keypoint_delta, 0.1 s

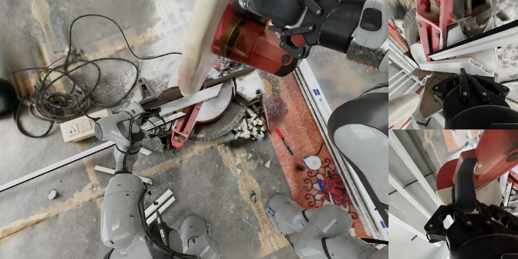R 185 348 295, -52 54 66, -11 72 -68, 58. L -188 903 205, 48 78 41, -88 46 15, 0. Camera 1068, 0 99 11, 100 0 0

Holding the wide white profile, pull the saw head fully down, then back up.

R492501502493531471503473525 L501519506502497505509492502
